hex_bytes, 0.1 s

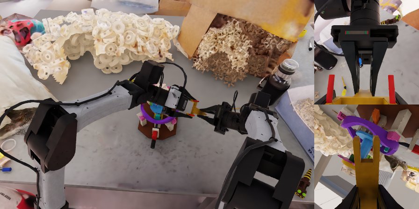R 163 588 405, -74 42 53, -32 47 -82, 20. L 116 545 399, 93 34 -17, -32 48 -81, 57. Camera 761, 0 80 61, 100 0 0

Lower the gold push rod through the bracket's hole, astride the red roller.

8008008007FF7FE80CE7C8008008007F77FF7F8854
